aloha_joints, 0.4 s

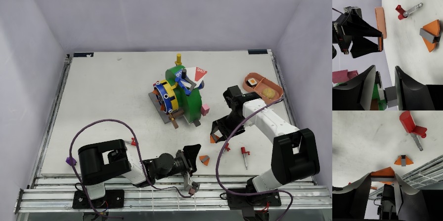R joints 15 87 60 -61 -10 79, 228 -175 85, -2 17 -99, -89 -44 -6, 36. L joints -73 104 25 65 -3 89, 169 -90 88, 34 -91 -23, -8 21 -97, 32. Camera -165 18 971, 51 2 -86, -1 -100 -2
[-1.283, 1.808, 0.443, 1.131, -0.060, 1.560, 0.39, 0.255, 1.527, 1.048, -1.064, -0.182, 1.372, 0.44]

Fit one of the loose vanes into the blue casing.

[-1.283, 1.868, 0.531, 1.118, -0.057, 1.560, 0.39, 0.269, 1.491, 1.004, -1.096, -0.205, 1.347, 0.00]
